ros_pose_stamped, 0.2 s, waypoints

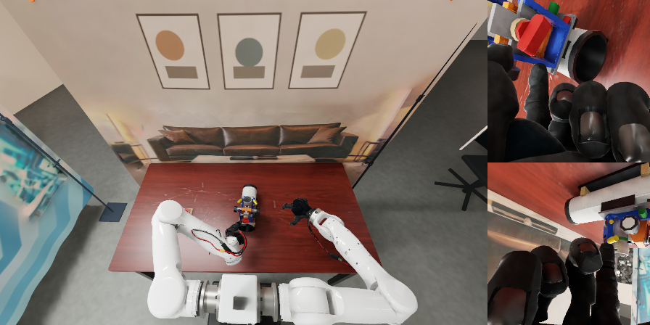R 411 -247 247, -13 41 -90, -94 -34 -2, 73, tips -77 -109 163, -51 -199 171, -30 -151 102, -14 -149 95, -2 -130 70. L 380 26 202, 90 -43 -6, 8 28 -96, 23, tips -23 138 200, -8 160 188, -1 133 118, 2 131 100, 14 126 83. Camera -71 -30 1282, 63 4 -77, 4 -100 -2
right_pose: {position: {x: 0.4112, y: -0.2473, z: 0.2467}, orientation: {x: -0.800, y: 0.559, z: 0.174, w: 0.132}}
right_gripper: {position: 0.0729}
right_thumb: {thumb_x: -0.0770, thumb_y: -0.1087, thumb_z: 0.1631}
right_index: {index_x: -0.0513, index_y: -0.1990, index_z: 0.1713}
right_middle: {middle_x: -0.0302, middle_y: -0.1507, middle_z: 0.1018}
right_ring: {ring_x: -0.0138, ring_y: -0.1491, ring_z: 0.0951}
right_little: {little_x: -0.0025, little_y: -0.1301, little_z: 0.0698}
left_pose: {position: {x: 0.3798, y: 0.0257, z: 0.2020}, orientation: {x: -0.294, y: 0.665, z: -0.521, w: 0.448}}
left_gripper: {position: 0.0225}
left_thumb: {thumb_x: -0.0232, thumb_y: 0.1378, thumb_z: 0.2003}
left_index: {index_x: -0.0083, index_y: 0.1603, index_z: 0.1878}
left_middle: {middle_x: -0.0009, middle_y: 0.1331, middle_z: 0.1178}
left_ring: {ring_x: 0.0023, ring_y: 0.1313, ring_z: 0.0997}
left_little: {little_x: 0.0142, little_y: 0.1259, little_z: 0.0832}

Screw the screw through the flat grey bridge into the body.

right_pose: {position: {x: 0.4112, y: -0.2473, z: 0.2468}, orientation: {x: -0.800, y: 0.559, z: 0.174, w: 0.132}}
right_gripper: {position: 0.0750}
right_thumb: {thumb_x: -0.0768, thumb_y: -0.1089, thumb_z: 0.1632}
right_index: {index_x: -0.0510, index_y: -0.1987, index_z: 0.1713}
right_little: {little_x: -0.0026, little_y: -0.1301, little_z: 0.0695}
left_pose: {position: {x: 0.3717, y: 0.0404, z: 0.2074}, orientation: {x: -0.246, y: 0.642, z: -0.560, w: 0.462}}
left_gripper: {position: 0.0253}
left_thumb: {thumb_x: -0.0229, thumb_y: 0.1380, thumb_z: 0.2002}
left_index: {index_x: -0.0082, index_y: 0.1600, index_z: 0.1876}
left_ring: {ring_x: 0.0022, ring_y: 0.1314, ring_z: 0.0996}
left_little: {little_x: 0.0143, little_y: 0.1258, little_z: 0.0834}
